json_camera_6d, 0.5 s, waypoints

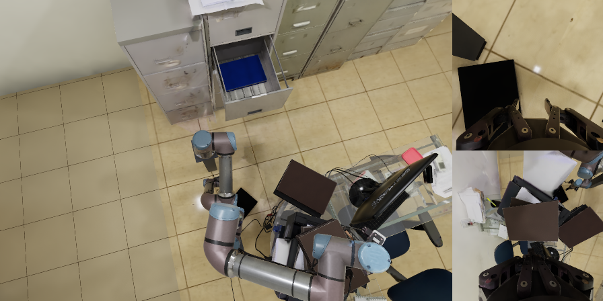R 504 406 901, 33 37 87, -26 -85 46, 1. L 0 432 2167, 2 26 97, -65 -73 21, 64. Camera 2306, 0 -24 -97
{"right": {"position": [0.504, 0.406, 0.901], "rotation": [-0.907, 0.376, 0.189, -0.256, -0.850, 0.461], "gripper": 0.001}, "left": {"position": [0.000, 0.432, 2.167], "rotation": [-0.762, 0.629, -0.155, -0.647, -0.734, 0.206], "gripper": 0.064}}

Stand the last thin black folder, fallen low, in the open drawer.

{"right": {"position": [0.504, 0.406, 0.901], "rotation": [-0.907, 0.376, 0.189, -0.256, -0.850, 0.461], "gripper": 0.000}, "left": {"position": [-0.036, 0.576, 2.161], "rotation": [-0.932, 0.352, -0.090, -0.362, -0.877, 0.317], "gripper": 0.004}}
